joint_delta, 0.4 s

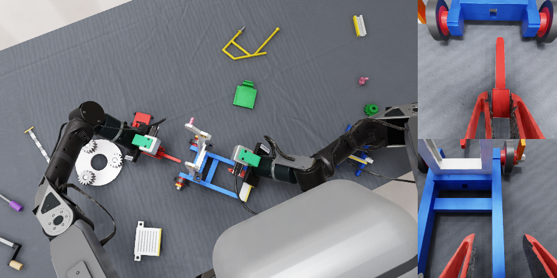R joints -5 140 -38 -85 -73 59, 309 -63 56, 52 49 -70, 68 -73 0, 42. L joints -19 165 -134 -31 85 113, 437 123 28, -52 -48 -71, -68 74 0, 14. Camera 217 68 923, 21 -10 -97, -44 -90 0

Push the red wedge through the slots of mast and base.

R500500500500500500501 L503494540505480472486
